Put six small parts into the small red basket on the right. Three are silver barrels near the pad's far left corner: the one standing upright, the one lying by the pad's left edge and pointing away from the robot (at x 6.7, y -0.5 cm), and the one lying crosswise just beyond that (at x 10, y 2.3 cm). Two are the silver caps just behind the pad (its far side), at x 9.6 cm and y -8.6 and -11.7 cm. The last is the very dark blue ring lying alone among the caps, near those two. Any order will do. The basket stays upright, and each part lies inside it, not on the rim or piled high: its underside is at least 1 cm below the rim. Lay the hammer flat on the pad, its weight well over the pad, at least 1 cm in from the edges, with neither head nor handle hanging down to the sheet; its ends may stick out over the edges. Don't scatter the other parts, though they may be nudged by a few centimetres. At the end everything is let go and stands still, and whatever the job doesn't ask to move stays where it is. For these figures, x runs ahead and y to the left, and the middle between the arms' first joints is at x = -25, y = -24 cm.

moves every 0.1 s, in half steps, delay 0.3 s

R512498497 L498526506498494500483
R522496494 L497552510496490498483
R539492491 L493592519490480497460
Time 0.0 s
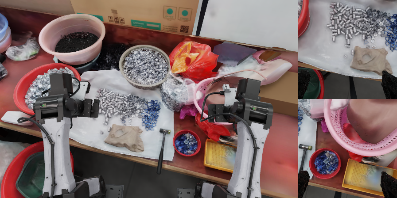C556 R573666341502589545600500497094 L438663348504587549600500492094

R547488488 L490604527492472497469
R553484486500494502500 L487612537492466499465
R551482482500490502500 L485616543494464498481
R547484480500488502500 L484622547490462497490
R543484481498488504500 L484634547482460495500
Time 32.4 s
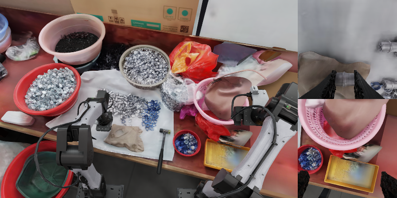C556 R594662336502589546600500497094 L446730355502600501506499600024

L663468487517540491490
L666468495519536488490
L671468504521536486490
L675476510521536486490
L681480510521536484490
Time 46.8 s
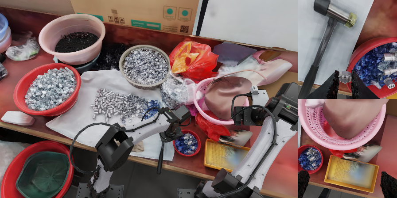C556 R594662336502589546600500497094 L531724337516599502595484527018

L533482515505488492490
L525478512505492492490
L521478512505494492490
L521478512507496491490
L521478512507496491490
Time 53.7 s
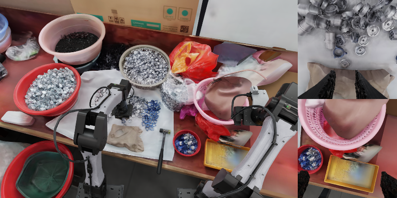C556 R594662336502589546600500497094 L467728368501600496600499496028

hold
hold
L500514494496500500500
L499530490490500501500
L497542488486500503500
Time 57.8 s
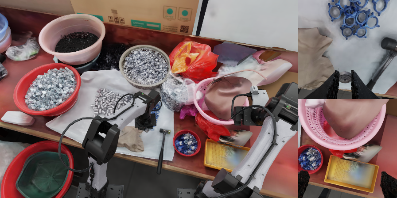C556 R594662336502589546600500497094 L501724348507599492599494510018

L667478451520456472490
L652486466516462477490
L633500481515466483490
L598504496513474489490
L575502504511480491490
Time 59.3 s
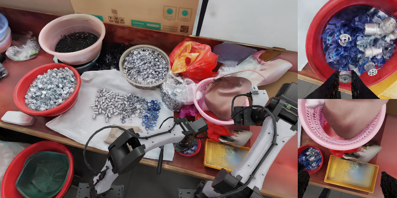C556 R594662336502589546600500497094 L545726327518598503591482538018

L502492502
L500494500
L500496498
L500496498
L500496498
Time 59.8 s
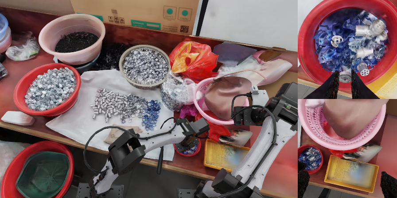C556 R594662336502589546600500497094 L547725329520598507590479538018

L500496498
L500496500
L500496500
L500496498
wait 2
L496514498498502502490
L494530496496502506490
L494538496495502508490
L492544495495500510490
L492546495493500511490
L492548495493500511490
L492544495495502510514
L492538497495502508510
L492534497495502508508
L494532496495500508500
L494532496494500506500
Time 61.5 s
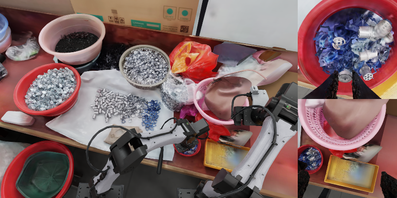C556 R594662336502589546600500497094 L546727328518598506591481538024

L494532496494500506500
L492528497496502506500
L494520496
L496510496
L496506498
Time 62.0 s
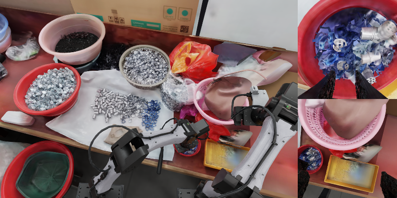C556 R594662336502589546600500497094 L546730328516599505591483538028

L496506498
L496504498
L496506496
L496504496
L496506496
L496502498
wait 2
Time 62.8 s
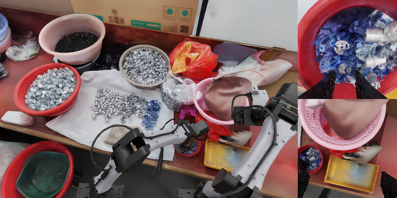C556 R594662336502589546600500497094 L546731328515599504591484538028

hold
L500476498500500496500
L502452500502500494500
L494424504505500492500
L487396509507500491500
L446392532509502493500
L410396553510502497500
L372420576510502501500
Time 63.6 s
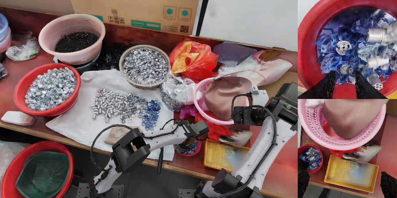C556 R594662336502589546600500497094 L545731328515599504592485537028

L346450576509504509500
L339472571507508513500
L345474566507512513500
L351470568509514513500
L351466570511514511500
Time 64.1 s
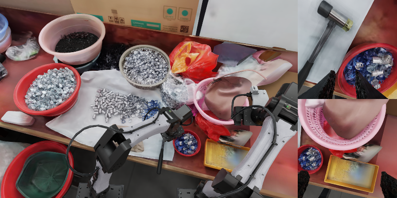C556 R594662336502589546600500497094 L527720341516598508591482538028

L351466568511514513500
L349468566511514513500
L349470566511514515500
L349472566511514515500
L356484562511514515500
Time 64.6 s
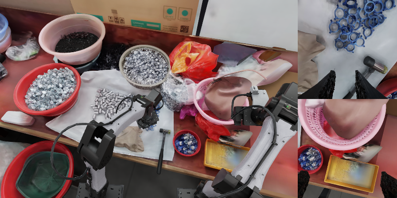C556 R594662336502589546600500497094 L498720357510599510592487536028

L364496561509514511500
L407522543503512510500
L446548528497512510500
L483556517495510508500
L499550510494508506500
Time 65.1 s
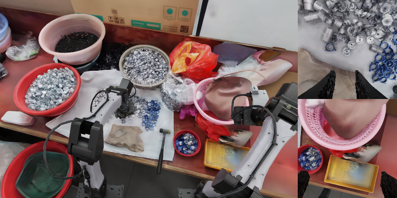C556 R594662336502589546600500497094 L469720370506599513593490534028

L499524508498504504500
L499506510
L499498508
L499496508
L498498506
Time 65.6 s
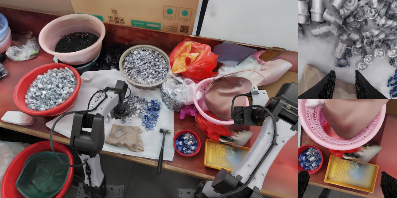C556 R594662336502589546600500497094 L465729372504600507595494531028

L498498506
L498498506
L498498504
L498498504
L498498504
hold
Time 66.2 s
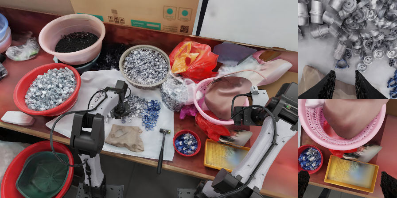C556 R594662336502589546600500497094 L465729372503600508595494530028

L500498502
hold
hold
hold
hold
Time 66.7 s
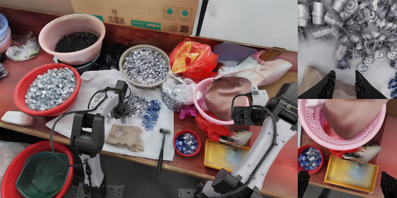C556 R594662336502589546600500497094 L464729372502600508595495530028

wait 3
L500512498496500502500
L500528494492500503500
L497542490488500503500
L497546488486500503500
L497538488488500503500
L497532490490500503500
L497522492492500501500
L497516492494500500500
L498510494
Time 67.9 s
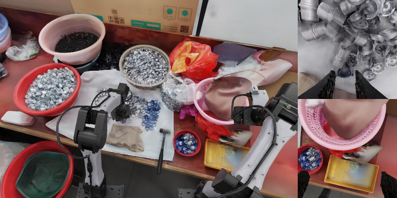C556 R594662336502589546600500497094 L464737371501600501595499530028

L498504496
L498504496
L498504494
L498504494
L498502494
L498502494
L498502494
L500502494
L500502494
L500502496
L500502496
L500502496
L500500496
hold
L500500496
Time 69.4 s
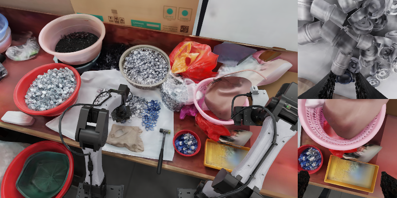C556 R594662336502589546600500497094 L464740371500600499595500530028

L500500496498500500482
L500500496498500500483
L500500496498500500490
L500500496498500500493
L500500496498500500493
L500500496498500500493
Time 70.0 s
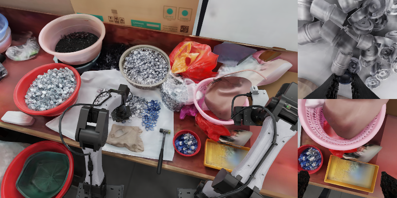C556 R594662336502589546600500497094 L464740370500600499595500530018

L500482496502500500490
L500466498506500500490
L500434500510500497490
L500404502516498497490
L531376491517498491490
L565358483517496487490
L612386465515494485490
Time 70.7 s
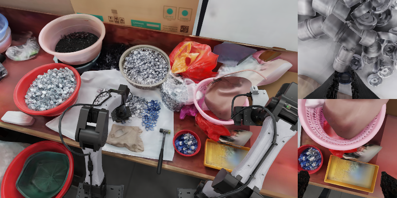C556 R594662336502589546600500497094 L464739369500600497595501530018

L644424446511492481490
L657456429506488479490
L657472425506484479490
L653478428506480479490
L656474437510478477490
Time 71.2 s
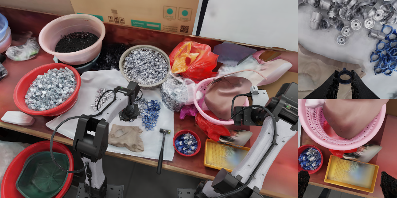C556 R594662336502589546600500497094 L480723363504600503596495526018

L660472445512476473490
L665472451512476471490
L667476455512476471490
L671480460510476471490
L656492470508478475490
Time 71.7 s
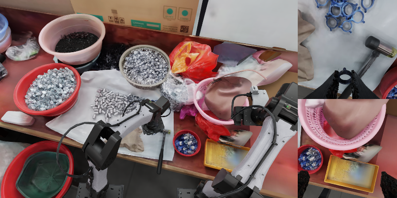C556 R594662336502589546600500497094 L509723344509600502596491528018

L637500477506480479490
L606500490505482484490
L584498499505484486490
L559490509507486485490
L541484515507490487490
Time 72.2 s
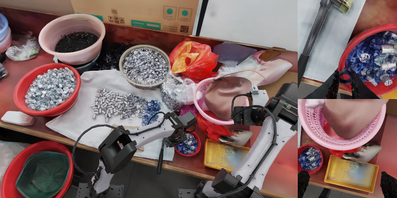C556 R594662336502589546600500497094 L535725332515599503594485532018

L533480517509492487490
L531478518509494487490
L531480518509494487490
L531480518509494487490
L527482516507496489490
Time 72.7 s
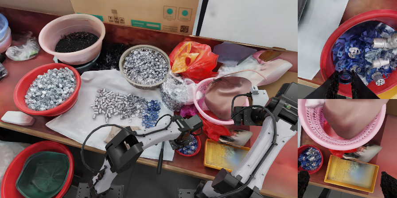C556 R594662336502589546600500497094 L540727330515599503592485536018

L521488512505496492490
L511494507504498496490
L502500504
hold
hold
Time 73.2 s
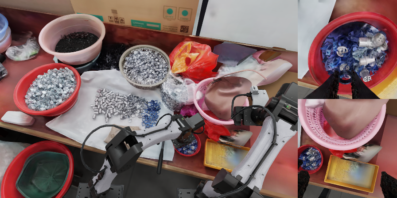C556 R594662336502589546600500497094 L543724332521598506590479537018

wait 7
L496520496498500504490
L494536496495500508490
L494542494495500510490
L492542495495500510490
L494526496496500506490
L496516496
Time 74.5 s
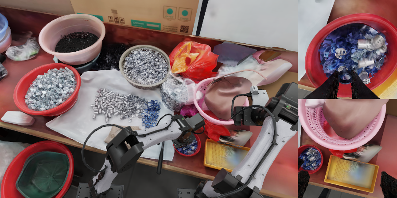C556 R594662336502589546600500497094 L544727333519598506590480538018

L498510498498500504514
L496510498498500504510
L496510496498500504507
L498504498
hold
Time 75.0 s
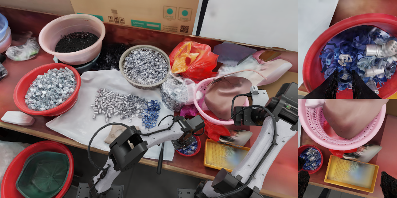C556 R594662336502589546600500497094 L543731332516599504591483538025

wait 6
L500474500504506498500
L500452500506512496500
L490424501510528497510
L478398502514542499510
L438396507518556503505
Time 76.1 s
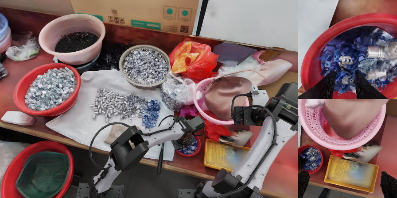C556 R594662336502589546600500497094 L543731332516599504591484538028

L401400512520564504500
L373432514521570508500
L351474520519570515500
L385526511512558519500
L430554504503548518500
